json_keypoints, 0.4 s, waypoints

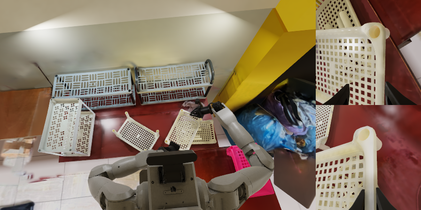R 531 -244 130, 6 79 -60, 71 -46 -53, 12. L 273 -95 177, 25 -52 -82, -73 45 -51, 40. Camera 80 45 1431, 39 -2 -92, -8 -100 -1
{"right": {"points": [523.9, -338.9, 202.7, 519.9, -236.3, 138.7, 542.4, -250.9, 121.7]}, "left": {"points": [243.2, -32.5, 274.6, 251.0, -81.8, 161.4, 294.5, -108.8, 191.9]}}

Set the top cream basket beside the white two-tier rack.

{"right": {"points": [523.9, -338.9, 202.7, 524.0, -239.0, 135.5, 538.2, -248.2, 124.8]}, "left": {"points": [245.7, -49.9, 214.9, 255.8, -100.5, 102.6, 299.0, -126.9, 134.1]}}
